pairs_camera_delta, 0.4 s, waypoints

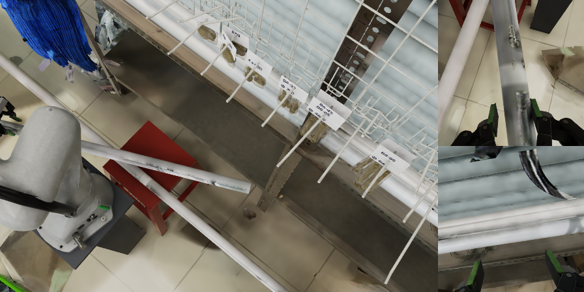R 542 299 703, 52 -45 73, 77 61 -18, 88. L -714 -67 1446, 46 42 79, -26 91 -33, 51. Camera 1443, 0 -31 -95

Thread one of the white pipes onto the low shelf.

L: position x=+41 y=-33 z=+10 rotation rx=+4.7 ry=-0.1 rz=-3.1 grip=-39
